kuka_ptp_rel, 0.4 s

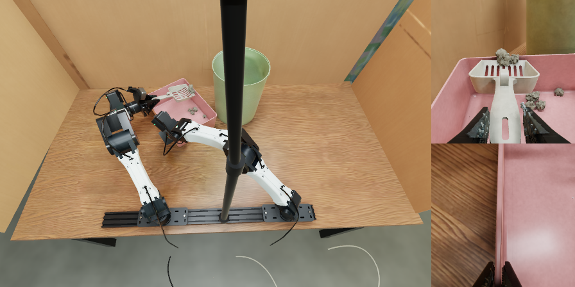R joints 59 140 121 -34 18 16, 371 241 88, 56 31 -77, 56 -82 8, 4. L joints 24 131 88 9 79 36, 527 311 150, 55 -83 -10, -83 -55 -5, 21. Camera -189 48 909, 51 -2 -86, -3 -100 0

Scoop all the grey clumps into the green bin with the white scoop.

R: PTP_REL {A1 -0.01, A2 0.01, A3 -0.09, A4 0.11, A5 0.01, A6 0.02}
R: GRIP(0.0)
L: PTP_REL {A1 -1.90, A2 0.01, A3 8.54, A4 -24.58, A5 -6.87, A6 14.91}
L: GRIP(0.0)
